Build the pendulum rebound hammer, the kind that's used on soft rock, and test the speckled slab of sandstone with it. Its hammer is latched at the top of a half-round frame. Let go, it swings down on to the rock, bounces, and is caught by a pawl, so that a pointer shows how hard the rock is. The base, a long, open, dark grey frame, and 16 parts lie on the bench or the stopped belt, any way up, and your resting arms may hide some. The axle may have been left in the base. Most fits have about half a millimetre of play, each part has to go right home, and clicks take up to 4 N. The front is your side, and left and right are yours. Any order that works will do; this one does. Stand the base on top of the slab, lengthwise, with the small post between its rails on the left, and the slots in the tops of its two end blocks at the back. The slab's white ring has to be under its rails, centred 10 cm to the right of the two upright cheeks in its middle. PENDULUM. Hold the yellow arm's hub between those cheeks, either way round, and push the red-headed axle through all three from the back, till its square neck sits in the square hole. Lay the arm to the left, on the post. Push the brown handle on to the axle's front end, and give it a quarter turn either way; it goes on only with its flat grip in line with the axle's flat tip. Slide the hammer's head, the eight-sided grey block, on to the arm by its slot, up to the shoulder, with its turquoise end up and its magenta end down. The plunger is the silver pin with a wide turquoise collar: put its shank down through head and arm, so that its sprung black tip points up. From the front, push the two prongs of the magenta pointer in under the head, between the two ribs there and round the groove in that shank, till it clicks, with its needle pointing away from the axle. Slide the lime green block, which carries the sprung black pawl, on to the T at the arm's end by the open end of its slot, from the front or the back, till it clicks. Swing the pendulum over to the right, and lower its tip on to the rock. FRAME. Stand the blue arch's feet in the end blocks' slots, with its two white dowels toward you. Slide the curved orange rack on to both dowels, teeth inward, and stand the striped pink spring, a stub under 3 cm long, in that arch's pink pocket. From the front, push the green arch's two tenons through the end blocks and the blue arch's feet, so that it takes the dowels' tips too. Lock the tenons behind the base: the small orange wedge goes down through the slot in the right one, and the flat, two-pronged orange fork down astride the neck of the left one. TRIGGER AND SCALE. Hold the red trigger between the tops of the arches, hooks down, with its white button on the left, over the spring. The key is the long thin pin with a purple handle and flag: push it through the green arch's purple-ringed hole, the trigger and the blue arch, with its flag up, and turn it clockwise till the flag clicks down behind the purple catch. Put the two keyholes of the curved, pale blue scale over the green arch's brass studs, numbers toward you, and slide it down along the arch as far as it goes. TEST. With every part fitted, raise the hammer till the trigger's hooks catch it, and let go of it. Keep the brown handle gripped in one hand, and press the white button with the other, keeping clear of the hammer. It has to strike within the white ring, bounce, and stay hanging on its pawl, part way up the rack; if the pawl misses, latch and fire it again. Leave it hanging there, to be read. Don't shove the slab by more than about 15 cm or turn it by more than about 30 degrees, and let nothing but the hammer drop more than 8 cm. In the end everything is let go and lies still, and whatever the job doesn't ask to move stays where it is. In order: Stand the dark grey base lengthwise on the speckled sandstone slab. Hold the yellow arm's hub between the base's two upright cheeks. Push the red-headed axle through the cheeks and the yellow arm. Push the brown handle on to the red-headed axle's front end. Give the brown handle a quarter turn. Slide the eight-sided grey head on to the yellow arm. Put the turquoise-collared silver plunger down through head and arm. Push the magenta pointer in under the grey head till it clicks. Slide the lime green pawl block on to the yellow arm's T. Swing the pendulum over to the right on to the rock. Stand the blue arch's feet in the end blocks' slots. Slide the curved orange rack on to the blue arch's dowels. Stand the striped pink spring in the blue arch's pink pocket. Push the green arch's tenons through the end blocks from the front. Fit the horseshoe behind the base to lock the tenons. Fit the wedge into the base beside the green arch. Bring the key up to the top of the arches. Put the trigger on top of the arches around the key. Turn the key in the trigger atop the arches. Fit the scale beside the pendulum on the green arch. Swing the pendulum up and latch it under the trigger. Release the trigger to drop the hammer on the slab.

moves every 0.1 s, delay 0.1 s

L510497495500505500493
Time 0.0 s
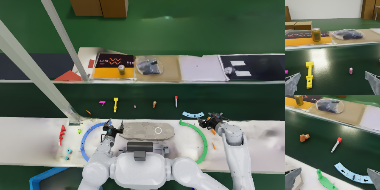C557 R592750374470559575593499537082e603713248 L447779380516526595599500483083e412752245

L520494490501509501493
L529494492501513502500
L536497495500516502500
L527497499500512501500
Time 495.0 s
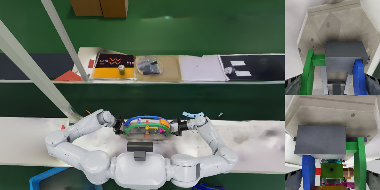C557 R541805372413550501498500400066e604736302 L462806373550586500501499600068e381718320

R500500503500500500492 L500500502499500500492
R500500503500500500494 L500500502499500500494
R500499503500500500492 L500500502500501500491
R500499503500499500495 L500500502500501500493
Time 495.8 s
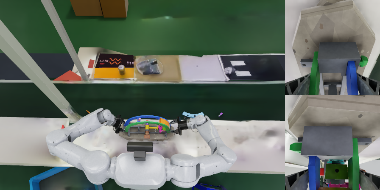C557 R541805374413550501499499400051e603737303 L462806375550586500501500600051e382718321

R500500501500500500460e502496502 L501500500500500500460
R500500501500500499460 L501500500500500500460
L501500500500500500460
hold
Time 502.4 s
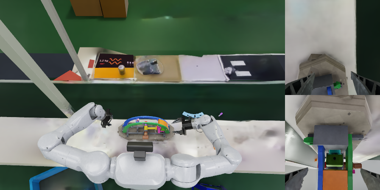C557 R548800372414550502498500400065e606731300 L434798385527596509517486597046e378711315

L472507515505506512500
L477506512504505510500
L478506512504505510500
L472507514505507512500e505480513
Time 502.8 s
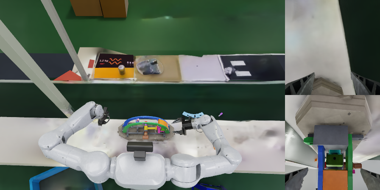C557 R548800372414550502498500400065e606731300 L424800390513598514527483595046e379709317

L477505514504505509500
L474503515503505511500
L470505517504506513500
L475504513503505511500
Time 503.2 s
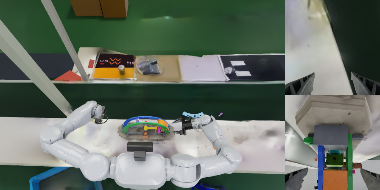C557 R548800372414550502498500400065e606731300 L414803396499598519538483591046e382702323

L475504514503505511500
L471506516504507513500
L474504513502506511500
L474504513501505512500
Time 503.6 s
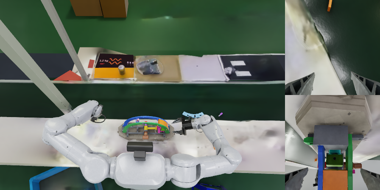C557 R548800372414550502498500400065e606731300 L404805401486596523547486587046e387694330

L470506517503506514500e523486523
L475505512502505511500
L477505510501504510500
L480506511501504510500e520496518
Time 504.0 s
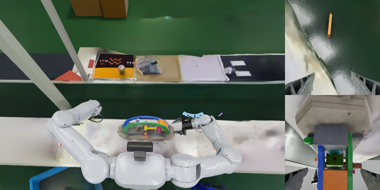C557 R548800372414550502498500400065e606731300 L394807407473592527554491584046e394690337

L481507509500504510500e522496519
L484505507500504508500
L490503504500502505500
L493505502500501503500e515498511
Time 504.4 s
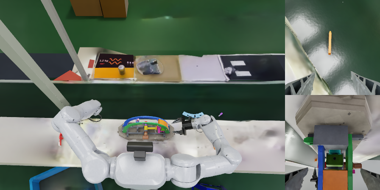C557 R548800372414550502498500400065e606731300 L388809410465589529558496581046e400690342

L494507503500501503500e518497513
L492506503500502504500
L494506503
L494506502500501502500e515501510
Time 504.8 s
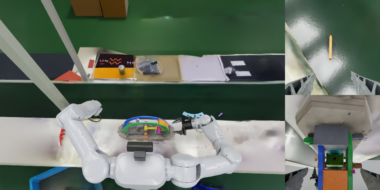C557 R548800372414550502498500400065e606731300 L386811411462588530559498581046e405690346

L495506502e520500512
L494504502499502503500
L496503501
L499502500
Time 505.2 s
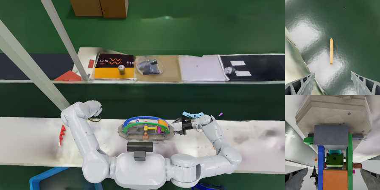C557 R548800372414550502498500400065e606731300 L385812412461587530560499580046e409690349

hold
hold
hold
L497507501500500500475
L494512502500500500475
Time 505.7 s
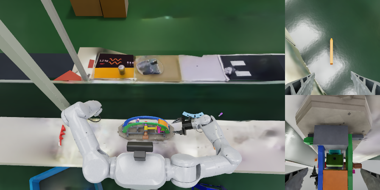C557 R548800372414550502498500400065e606731300 L384813412460587530560499580036e410692350

L493517504500500500486e513514509
L494517505e516515510
L493514504
L495509502
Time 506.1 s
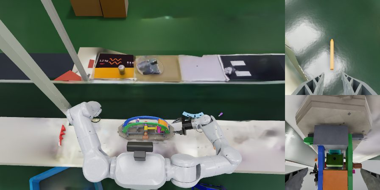C557 R548800372414550502498500400065e606731300 L381820414461587530560499580022e413697352

L497508502
L498507503
L498508503e509508505
L498507503e510507505
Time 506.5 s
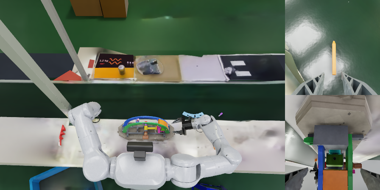C557 R548800372414550502498500400065e606731300 L380823415461587530559499580022e414700353

L496506503
L497506502
L498506502
L500503501500501500478
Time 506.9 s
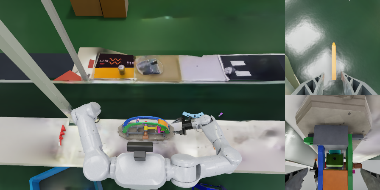C557 R548800372414550502498500400065e606731300 L379825415460587530560500580022e416703354

L501501501500501500478
L501500500500500500491
hold
hold
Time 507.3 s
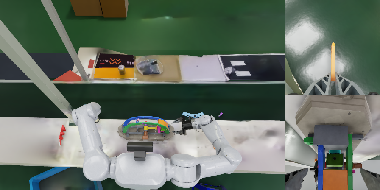C557 R548800372414550502498500400065e606731300 L379825415460587530560500580004e416703354

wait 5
L500496500
L500492500
L503486499500499496497
L507483497500498493497
L515483495500496488497
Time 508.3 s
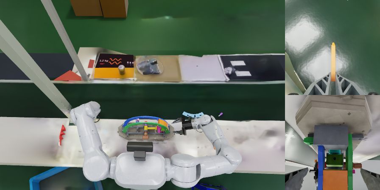C557 R548800372414550502498500400065e606731300 L381821415464589529559497581004e414698352

L524486492500495483497
L528487491500495482497
L530488490499495482497
L531489490498494482497
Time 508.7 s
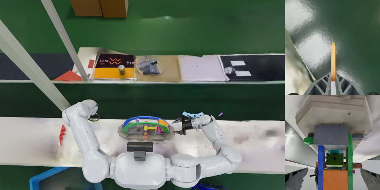C557 R548800372414550502498500400065e606731300 L392816410485595526551485585004e408691348

L530488490498494482497
L530488489497494482497
L530489489497494483497
L530489490496495483497
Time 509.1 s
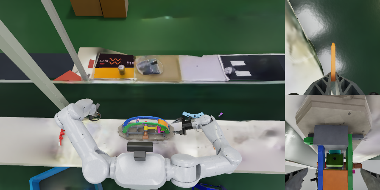C557 R548800372414550502498500400065e606731300 L404812406507597521539477589004e403687344

L531489489495495483497
L530489490495494483497
L531489489495494483497
L530489489494495483497
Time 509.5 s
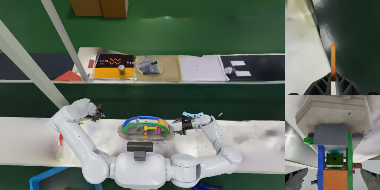C557 R548800372414550502498500400065e606731300 L417807401530594515526477594004e398687340

L530489489494495483497
L529490490493495484497
L529491488492495484497
L529490489492495485497
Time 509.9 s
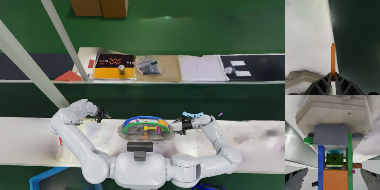C557 R548800372414550502498500400065e606731300 L430803396551586508514482597004e395689338

L529491488491496485497
L530490488491497484497
L529491488491496485497
L528491489491496486497
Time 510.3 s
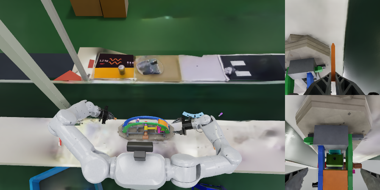C557 R548800372414550502498500400065e606731300 L443798391568573501505493600004e394693338

L526492489491498487497
L517495493494499491497
L513497495495499493497
L513497495494499493497
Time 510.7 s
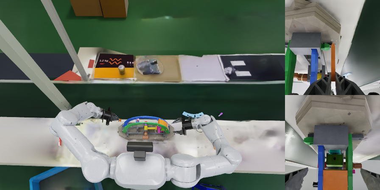C557 R548800372414550502498500400065e606731300 L451795388578562496503503600004e394697339

L512498495495499493497
L510499496496499494497
L507499497497499496497
L506502498498499497497
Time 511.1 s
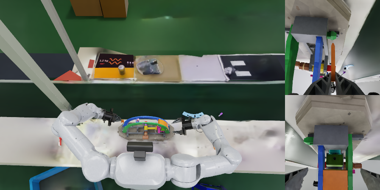C557 R548800372414550502498500400065e606731300 L456795386583555493502510600004e394700339

L506503497497500497497
L505505496497500496497
L505505498497500496497
L503504498
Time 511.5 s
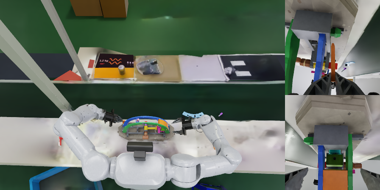C557 R548800372414550502498500400065e606731300 L458796385586550491502514599004e395702340

L502502500
hold
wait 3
L499503501
L500505500
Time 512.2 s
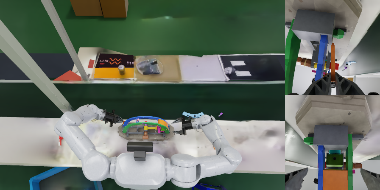C557 R548800372414550502498500400065e606731300 L458796385586550491502514599004e396704341

L500506500
L500506500501500499497
L500504500
L500502500
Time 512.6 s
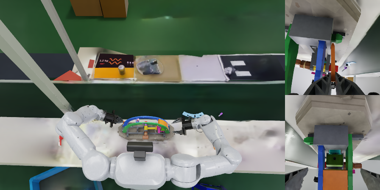C557 R548800372414550502498500400065e606731300 L458799384587549491502514599004e396706341

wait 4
L500501500
L500501499500500499497
L500502499
L499503499
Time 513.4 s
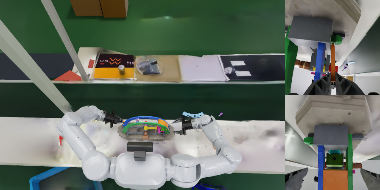C557 R548800372414550502498500400065e606731300 L458799384587548491502513599004e396706341

L500504499
L500504499
L500505499
L501505499
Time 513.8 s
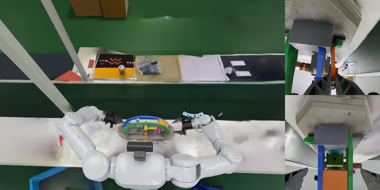C557 R548800372414550502498500400065e606731300 L458800384587548491502513599004e397708342

L501505499
L501505499
L501503499
L501502499
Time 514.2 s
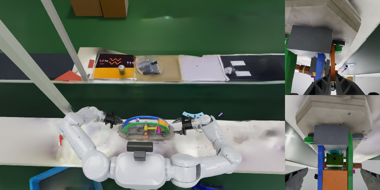C557 R548800372414550502498500400065e606731300 L458802384587548492502513599004e397709342

hold
hold
hold
hold
L501500499500500500514
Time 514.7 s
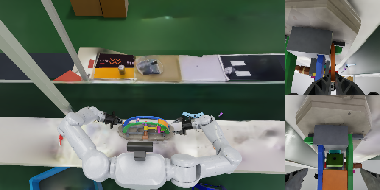C557 R548800372414550502498500400065e606731300 L458802384587548492502513599004e397709342

L501500499500500500506
hold
hold
hold
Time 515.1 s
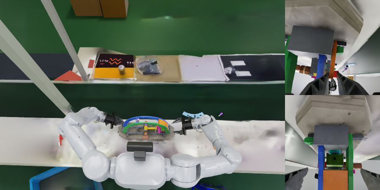C557 R548800372414550502498500400065e606731300 L459802384587548491502514599010e397709342

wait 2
L495498500
L491496501
L489494501
L489494502
